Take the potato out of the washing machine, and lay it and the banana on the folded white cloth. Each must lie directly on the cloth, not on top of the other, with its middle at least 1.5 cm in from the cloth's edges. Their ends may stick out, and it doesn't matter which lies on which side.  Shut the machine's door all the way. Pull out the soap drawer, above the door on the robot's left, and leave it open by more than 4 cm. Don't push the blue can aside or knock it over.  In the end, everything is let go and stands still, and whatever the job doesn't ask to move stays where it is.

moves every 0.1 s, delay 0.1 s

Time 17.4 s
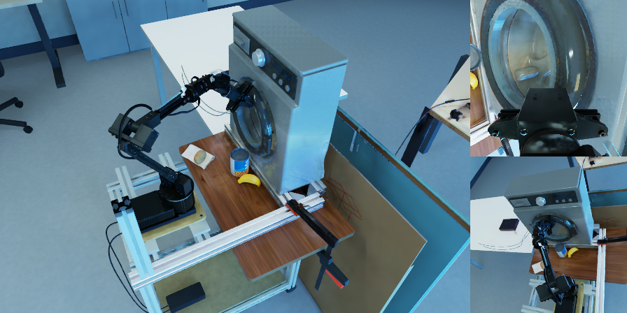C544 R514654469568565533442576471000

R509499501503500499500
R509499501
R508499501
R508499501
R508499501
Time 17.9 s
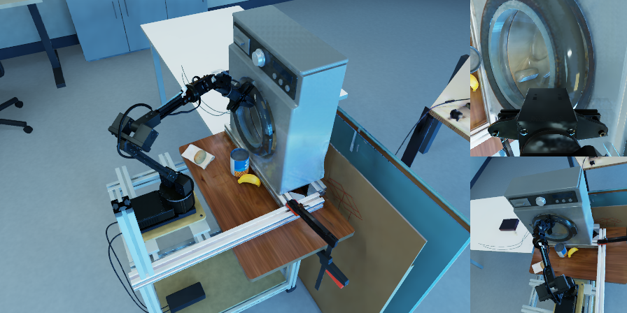C544 R514654469567566534441575472000

R508499501
R508499501
R508499501
R508499501
R508499501
R508499501
R508499501
R508499501
R508499501
R507499501
R500502497504507502500
R492505493508514506500
R488508490508517508500
R484509490507516510500
R484508491508515509514
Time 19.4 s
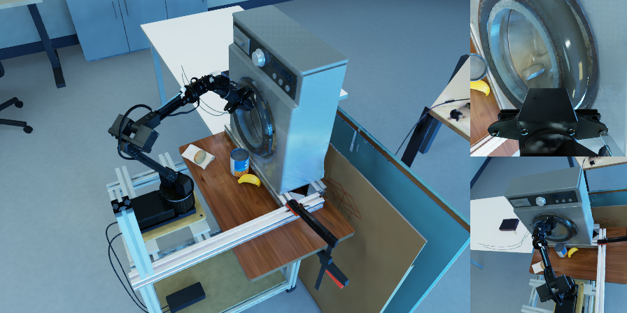C544 R512656466567569527431571491000

R487510492508515509505
R490513491508515509500
R492515491508516509500
R495518491508516510508
R497520492509516510509
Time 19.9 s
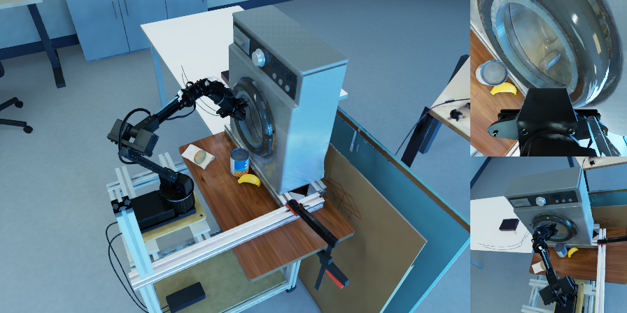C544 R508662462562576519422559520002

R500521492509517510510
R501522491509517511506
R502523491509518511508
R502523491508518510505
R502523491508518511507
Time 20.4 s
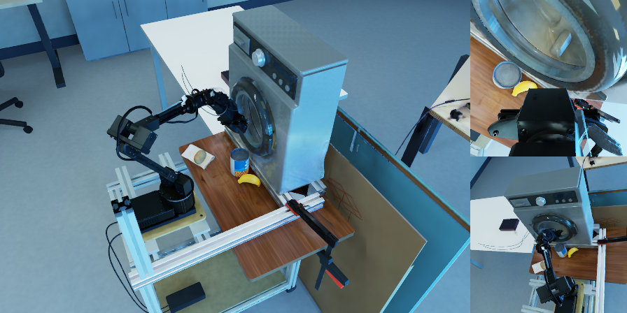C544 R507673459553583514423541549016

R502523491509518511505
R503523490509519511508
R502523490509519511506
R502522490508519510507
R502522490508519510505
